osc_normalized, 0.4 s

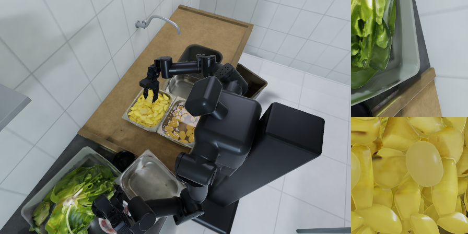R 504 -225 107, 4 37 -93, 100 -9 1, 55. L 379 434 242, 76 -32 -57, -39 -92 0, 103. Camera -13 443 1281, 21 -45 -86, -90 -43 0

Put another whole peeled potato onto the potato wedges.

[-0.002, -0.005, 0.016, 0.000, 0.000, 0.000, -0.46, 0.000, 0.000, 0.000, 0.000, 0.000, 0.000, -1.00]
